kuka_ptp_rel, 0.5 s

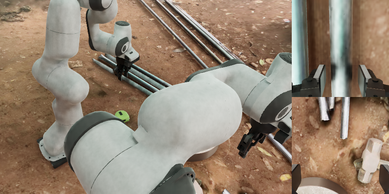R joints 1 -41 -1 -154 0 113 46, 325 -307 310, -2 2 -100, -100 1 2, 85. L joints 11 18 13 -144 -4 162 62, 417 514 38, -1 5 -100, -98 -18 0, 36. Camera -254 -489 986, 47 56 -68, 77 -63 1

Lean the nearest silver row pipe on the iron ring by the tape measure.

L: PTP_REL {A1 0.02, A2 0.04, A3 -0.13, A4 -0.09, A5 -0.17, A6 0.10, A7 -0.12}
L: GRIP(0.3)
